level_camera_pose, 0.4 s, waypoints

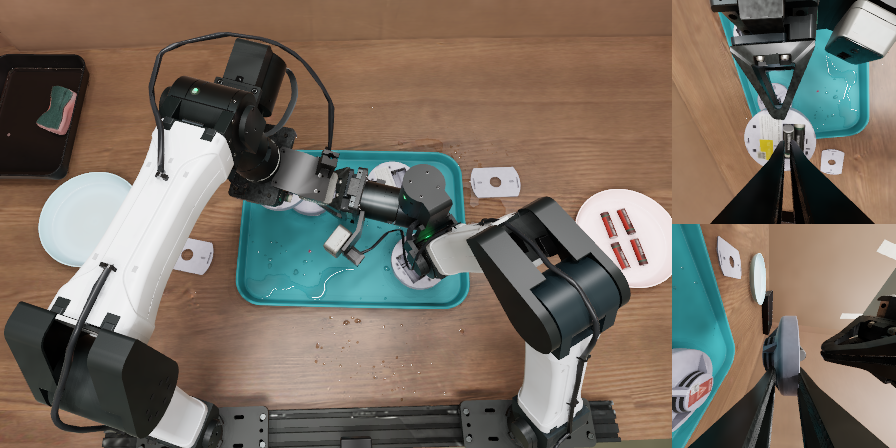R -51 664 292, -96 2 26, -5 -99 -11, 23. L -85 615 281, 18 97 15, -25 20 -95, 7. Camera 809, -1 94 33, 100 1 0
R487666323404502526495401489023 L479654320518597515475520405007

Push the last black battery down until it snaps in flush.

R487666323404502526495401489000 L480662320516598506474511404006
